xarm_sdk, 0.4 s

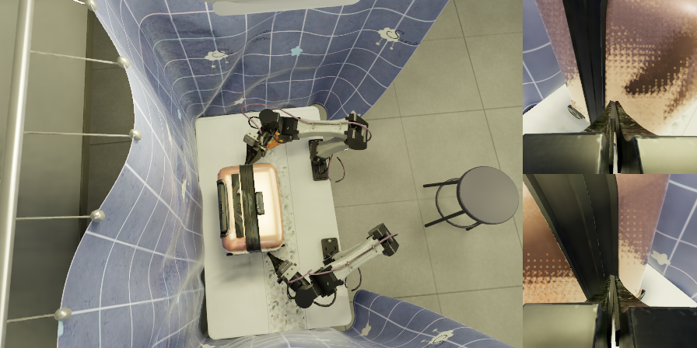R 327 -151 283, 62 78 -6, 78 -63 -5, 0. L 267 185 286, 65 -76 -6, -76 -65 4, 0. Camera 283 200 1528, -1 -25 -97, -100 9 -1
right.set_servo_cartesian([326.9, -150.9, 283.4, -140.2, -85.7, 11.4])
right.set_gripper_position(0)
left.set_servo_cartesian([267.1, 184.7, 286.5, 143.0, -86.0, -12.3])
left.set_gripper_position(0)

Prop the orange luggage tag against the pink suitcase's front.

right.set_servo_cartesian([324.9, -164.4, 296.7, -156.2, -87.7, 30.7])
left.set_servo_cartesian([267.4, 205.8, 295.6, 160.6, -87.8, -29.2])
